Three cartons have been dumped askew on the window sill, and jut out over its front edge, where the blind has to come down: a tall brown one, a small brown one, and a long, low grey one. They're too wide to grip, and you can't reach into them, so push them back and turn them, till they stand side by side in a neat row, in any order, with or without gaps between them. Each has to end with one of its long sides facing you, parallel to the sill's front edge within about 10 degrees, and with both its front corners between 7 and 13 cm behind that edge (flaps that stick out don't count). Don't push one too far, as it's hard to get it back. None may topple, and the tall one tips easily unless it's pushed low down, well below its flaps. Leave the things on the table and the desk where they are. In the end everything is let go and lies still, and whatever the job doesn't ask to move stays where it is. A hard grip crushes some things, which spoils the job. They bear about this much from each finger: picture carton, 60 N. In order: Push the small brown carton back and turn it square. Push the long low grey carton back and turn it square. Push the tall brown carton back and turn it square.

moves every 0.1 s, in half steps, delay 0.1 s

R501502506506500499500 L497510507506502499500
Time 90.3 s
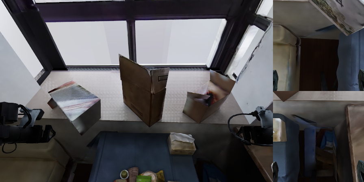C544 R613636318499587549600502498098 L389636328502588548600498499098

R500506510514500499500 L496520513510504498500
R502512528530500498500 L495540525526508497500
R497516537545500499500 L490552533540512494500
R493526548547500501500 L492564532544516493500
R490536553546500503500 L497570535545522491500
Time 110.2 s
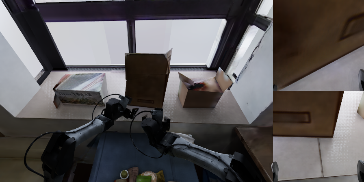C544 R521661363510534594599499490098 L487672396560538570577497436098

L498484498
L500482498
L500484498
L500484500
L500488500
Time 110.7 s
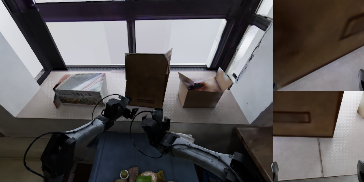C544 R521661363510534594599499490098 L487670396560537571577497436098

L500494500
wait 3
L496500503
L493500507
L487498519509500494500
L484498530514500489500
L491514535513502491500
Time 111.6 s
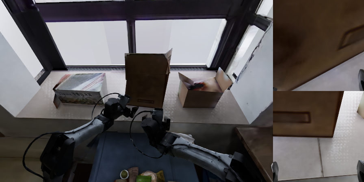C544 R521661363510534594599499490098 L487664398562527574577499436098

L497538537503502495500
L519556523
L537560511492504502500
L541544500494502501500
L542530496
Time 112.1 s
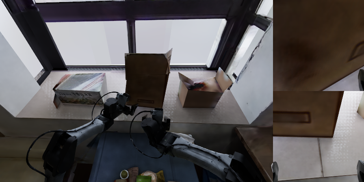C544 R521661363510534594599499490098 L488666400563524574577499436098

L534528497
L521528504
L521528504
L519528504
L519528504
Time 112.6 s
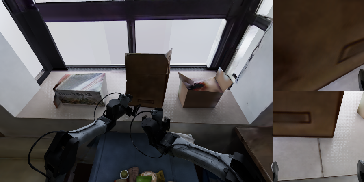C544 R521661363510534594599499490098 L490666399561524575578499437098

L519528504
L519528504
L519530504
L519528502
L516526497496506501500
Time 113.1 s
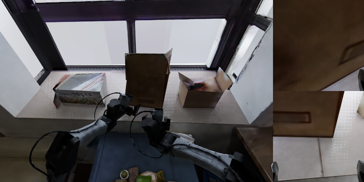C544 R521661363510534594599499490098 L491667400561524576578499438098

L513518495496506501500
L511512494
L509510494
L509508492
L507506493
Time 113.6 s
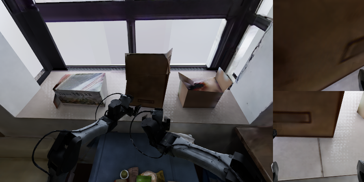C544 R521661363510534594599499490098 L492668400561524575578499437098

L507506495
L505504495
L502502498
hold
hold
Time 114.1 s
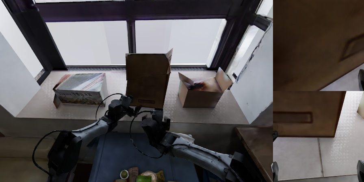C544 R521661363510534594599499490098 L492669400562525574577498436098

L487500495
L474496491
L445490472
L420480455
L403448436506496499500
L394424429509492496500
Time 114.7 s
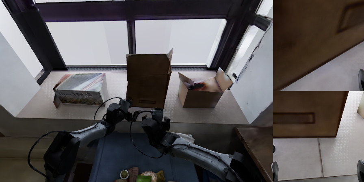C544 R521661363510534594599498490098 L488674390566530569573496432098

L392416420511488496500
L393414413512486498500
L407426433512486498500
L422438455512486498500
L438460484510484500500
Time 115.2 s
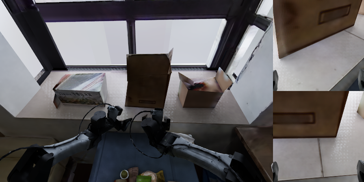C544 R521661363510534594599498490098 L477663371568527568572495431098

L445476501508484500500
L451478512508484500500
L452474514508484500500
L452472514508484500500
L454472513508484500500
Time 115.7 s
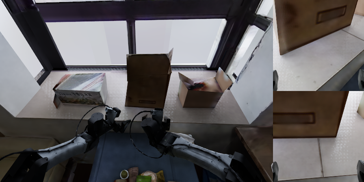C544 R521661363510534594599498490098 L475663370567527569572495431098

L460474512508486500500
L473484509506490501500
L485496507502492502500
L493504504
L496502503
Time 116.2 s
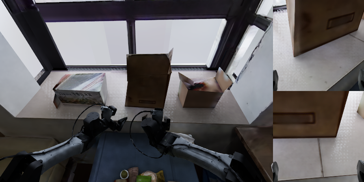C544 R521661363510534594599498490098 L470660372564525573576497435098

hold
hold
hold
hold
hold
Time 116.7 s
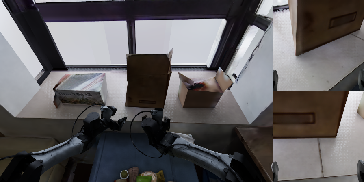C544 R521661363510534594599498490098 L470660372563525574576497436098

hold
hold
hold
hold
hold
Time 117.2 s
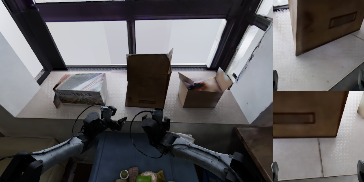C544 R521661363510534594599498490098 L470660372563525574576497436098

hold
hold
hold
hold
hold
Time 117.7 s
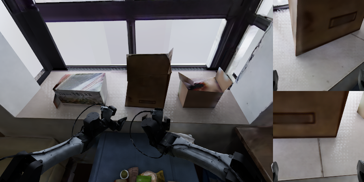C544 R521661363510534594599498490098 L470660372563525574576497436098

done
